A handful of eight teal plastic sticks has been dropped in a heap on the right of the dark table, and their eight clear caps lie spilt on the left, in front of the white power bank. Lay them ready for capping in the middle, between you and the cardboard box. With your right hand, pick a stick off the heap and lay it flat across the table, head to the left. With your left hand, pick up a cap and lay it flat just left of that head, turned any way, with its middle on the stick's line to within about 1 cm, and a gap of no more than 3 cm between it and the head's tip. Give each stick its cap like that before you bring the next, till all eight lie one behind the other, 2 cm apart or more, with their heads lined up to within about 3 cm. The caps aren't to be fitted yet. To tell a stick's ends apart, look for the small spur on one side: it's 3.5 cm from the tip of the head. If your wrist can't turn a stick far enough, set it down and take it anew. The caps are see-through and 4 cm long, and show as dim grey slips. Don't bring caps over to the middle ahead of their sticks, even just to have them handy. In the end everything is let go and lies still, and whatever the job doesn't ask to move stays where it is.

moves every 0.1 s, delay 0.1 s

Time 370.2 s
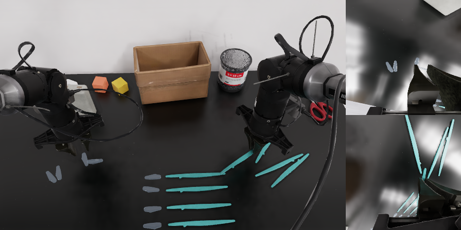C553 R544643327503599490551490415006 L444645330501600502591498541025

R457508499504522505495 L499517499
R458510499503522505495 L499521500
R458512499503522505495 L499522500
R458513499502522506495 L499522500
R464518499502521506495 L498517499
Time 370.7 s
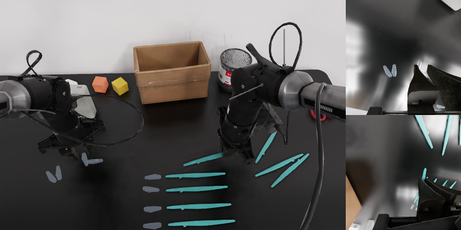C553 R527645326494600495524497403006 L444650330501600501591498541025

R470521500502519506495 L498513499
R482521501501513504495 L498510499
R492521500500507501495 L499508499
R498518498 L499507498
R500515498 L499506498
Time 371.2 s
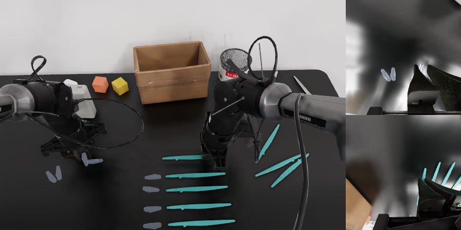C553 R517650327488599500505500400006 L444653330502600502591498541025

R503512498 L499506498
R505510499 L499506498
R505509498499500499514 L499506498498501501484
R504508498499500499512 L499504498499501501484
R504508499500500499509 L499503499499501501492
